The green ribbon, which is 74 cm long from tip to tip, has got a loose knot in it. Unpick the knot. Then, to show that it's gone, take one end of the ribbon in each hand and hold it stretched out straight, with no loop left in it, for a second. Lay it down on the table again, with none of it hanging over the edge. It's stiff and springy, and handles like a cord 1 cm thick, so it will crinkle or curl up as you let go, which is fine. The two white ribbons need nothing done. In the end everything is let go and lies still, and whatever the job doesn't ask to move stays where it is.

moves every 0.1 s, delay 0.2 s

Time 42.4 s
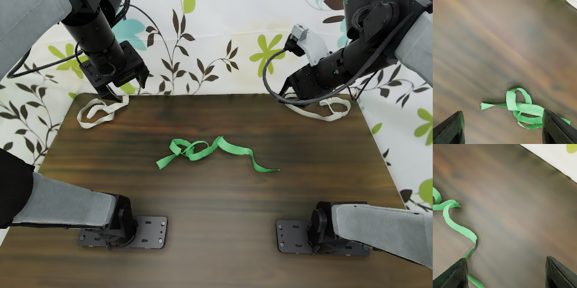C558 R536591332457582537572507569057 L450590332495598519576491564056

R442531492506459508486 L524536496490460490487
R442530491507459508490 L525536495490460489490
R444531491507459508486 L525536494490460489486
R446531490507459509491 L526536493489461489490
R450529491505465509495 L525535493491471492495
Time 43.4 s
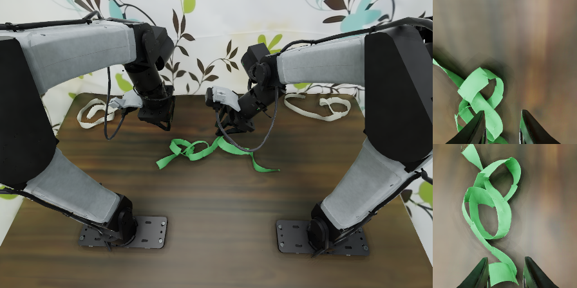C558 R496622329432573489489506599028 L467619331507600500510499599027

R488489503504495507500 L504504497
R490488504504497506500 L503503498
R491489504503497506500 L503503498
R491490503503497505500 L503503498
R492491502502497504500 L502503498
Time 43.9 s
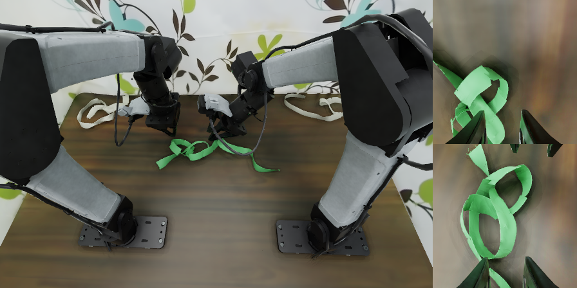C558 R492626328431571483481505598028 L469622330507600498507501600027

R495495501501498503500 L502502499
R498498500
hold
hold
hold
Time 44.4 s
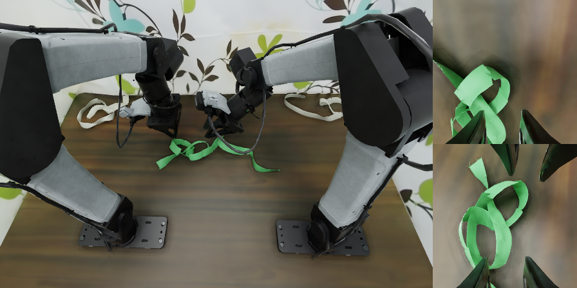C558 R490623329428568483479502598028 L469623330507600498507502600027

hold
R496509497500502499500 L503508499
R491518494500504499500 L507515499500499499500
R491525487497505497500 L506520496
R496529483493505495500 L504519496
R498527487493505495500 L502517497
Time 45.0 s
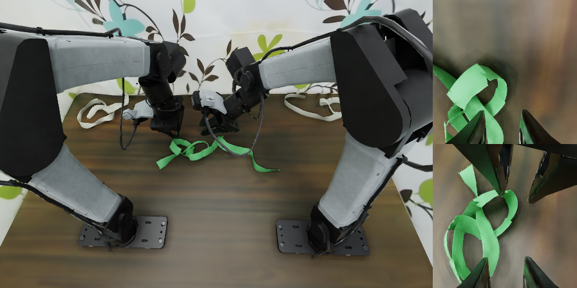C558 R486624330426566487478495597028 L471626330508600499507501600027

R499527490493505495500 L501516498
R500526491494504495500 L500515498
R500525491494503495500 L499515498
R502520491495503495500 L499510498
R505515492495503495500 L499505498
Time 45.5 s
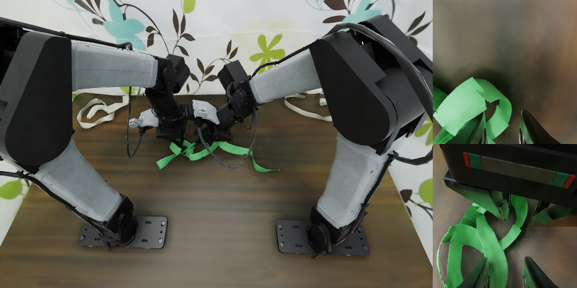C558 R482630328426566487480496598028 L472634330508600498506501600027

R506512493496503495500
R507511494496503495500
R507511494496503496500
R507511494496502496500
R505509495497502497500
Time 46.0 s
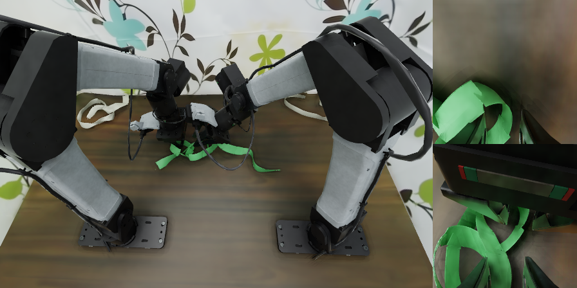C558 R481632328426566487481498598028 L472636329508600498506502600027

R503506497498501498500
R502504497
R501502499
R501502499
hold
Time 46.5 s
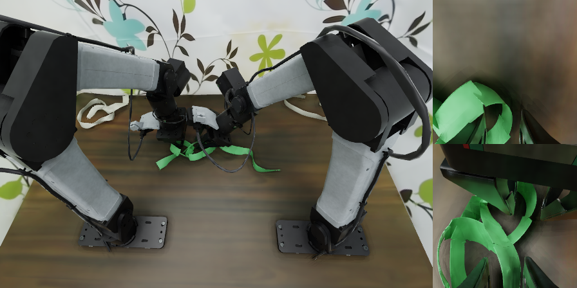C558 R483634326428568486483501598028 L472636329508600498506502600027

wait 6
R500500499500500500473 L500500500500500500473
R500500500500500500473 L500500500500500500473
R500499500500500500492 L500500500500500500491
R500499500501500500491 L500500499500500500491
R500499501501500500491 L500500499500500500491
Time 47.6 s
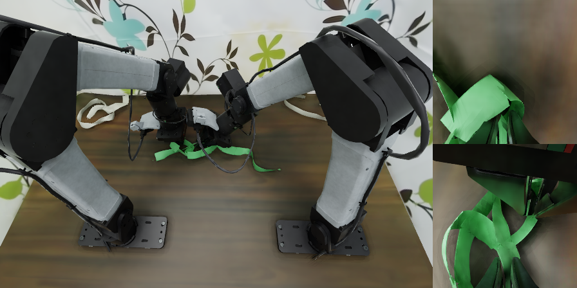C558 R483635326428568486483502598010 L472636329508600498506501600010

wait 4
R500488501499500505491 L499499499500500497491
R501477502498500511491 L498497499500500495491
R500466503497500516491 L498496499499500492491
R499456504497500521491 L498495499499501489491
R495448505498500524491 L498493500500502487491
R493445505497499527491 L499492501501502485491
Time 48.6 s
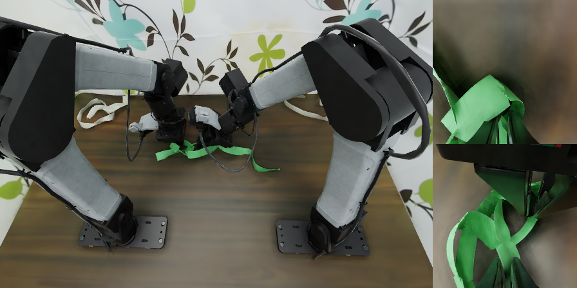C558 R483633326424564484483504598010 L472636329513599497505503600010

R492444504496499527491 L499491504502502484491
R493445502495499526491 L500490505503502484491
R492446499494499522491 L500490505503503486491
R493446499493498519491 L500490505504503488491
R493446499493498517491 L499492505504503490491
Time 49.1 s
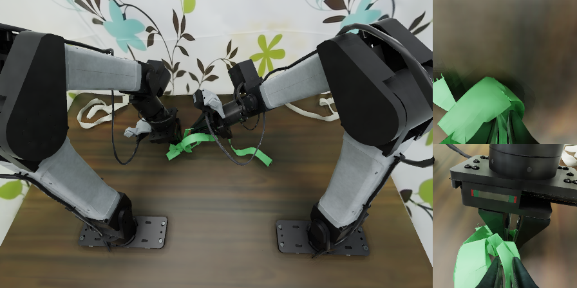C558 R480620328410541485484499599010 L471635328530595494504505600010

R493446499494498516491 L497493504504502492491
R493446497494497515491 L495495503504502494491
R493445495494497515491 L492497503503502496491
R496454494495496512491 L489500503503502499491
R500463494495496508491 L488503502503502502491
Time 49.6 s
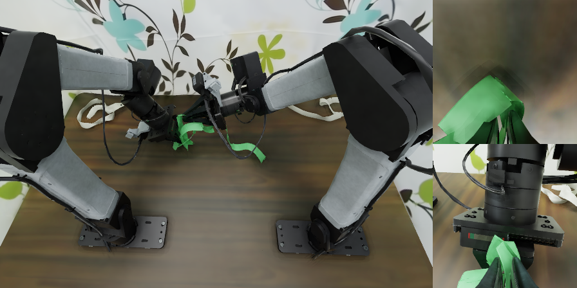C558 R475608331404525486486500599010 L474631328546589494505504600010

R503468495499496506491 L487505502503502505491
R503468496502496506491 L486506501502501506491
R503468497504496507491 L485506502502501507491
R502468497504496507491 L486506501502501507491
R502470497504496507491 L486507501502501507491
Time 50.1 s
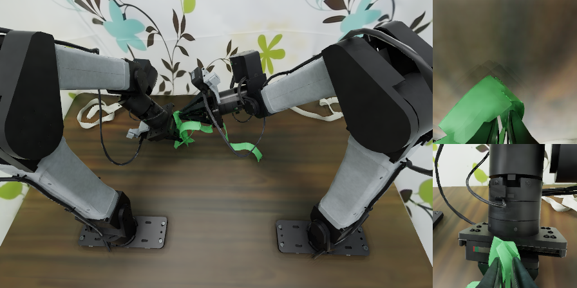C558 R474606330403521485486508599010 L475630329551586495506503600010

R502474497504496506491 L484509501501501509491
R502480499503497505491 L482512501501500511491
R502485501503498503491 L480514501501500513491
R501490503502499502491 L479514501501500513491
R501492505 L479515500500500513491
